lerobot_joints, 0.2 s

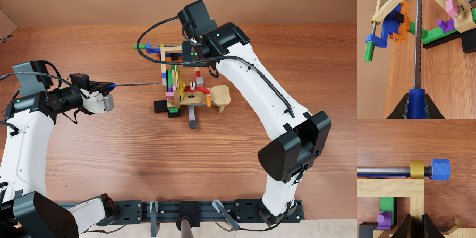R joints 30 118 114 -59 10 24, 454 -29 204, 48 6 -87, 6 -100 -4, 12. L joints 18 83 61 -38 52 110, 353 229 211, 54 -64 -54, -71 -2 -70, 13. Camera 62 30 787, 31 0 -95, -1 -100 0
{"right_j1.pos": 29.6, "right_j2.pos": 117.8, "right_j3.pos": 114.3, "right_j4.pos": -58.9, "right_j5.pos": 10.3, "right_j6.pos": 24.0, "right_grip.pos": 12, "left_j1.pos": 17.8, "left_j2.pos": 83.2, "left_j3.pos": 60.9, "left_j4.pos": -37.8, "left_j5.pos": 51.7, "left_j6.pos": 110.2, "left_grip.pos": 14}

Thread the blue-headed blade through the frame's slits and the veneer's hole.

{"right_j1.pos": 29.6, "right_j2.pos": 117.8, "right_j3.pos": 114.3, "right_j4.pos": -58.9, "right_j5.pos": 10.3, "right_j6.pos": 24.0, "right_grip.pos": 0, "left_j1.pos": 17.3, "left_j2.pos": 82.8, "left_j3.pos": 60.8, "left_j4.pos": -37.1, "left_j5.pos": 51.1, "left_j6.pos": 109.3, "left_grip.pos": 1}
